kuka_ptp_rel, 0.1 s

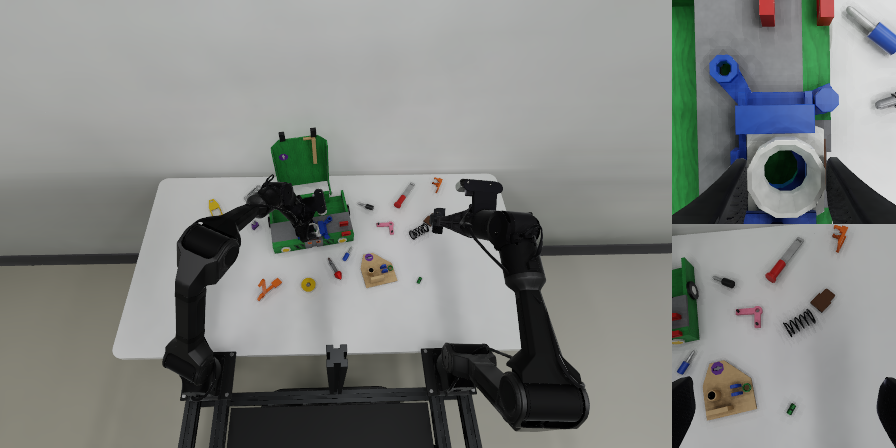R joints -2 62 -62 7 60 -1, 276 -292 307, 56 9 -82, -1 -99 -12, 98. L joints -26 123 -88 -20 49 67, 390 53 73, 6 -33 -94, -99 -17 0, 40. Camera -126 -9 991, 50 -1 -87, -2 -100 1

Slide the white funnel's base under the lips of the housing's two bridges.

R: GRIP(99.8)
L: PTP_REL {A1 0.18, A2 0.33, A3 -0.69, A4 0.07, A5 0.36, A6 0.02}
L: GRIP(0.0)
